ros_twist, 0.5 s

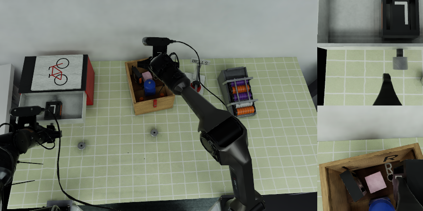R 511 -56 160, 58 1 -82, -3 -100 -3, 18. L 264 322 140, 44 1 -90, 2 -100 0, 45. Camera -1 -7 909, 41 -6 -91, -5 -100 4

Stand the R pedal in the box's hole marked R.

right_twist: {linear: {x: 0.013, y: 0.004, z: -0.052}, angular: {x: -0.07, y: 0.12, z: 0.08}}
right_gripper: {position: 0.004}
left_twist: {linear: {x: 0.000, y: 0.000, z: 0.000}, angular: {x: 0.00, y: 0.00, z: 0.00}}
left_gripper: {position: 0.044}
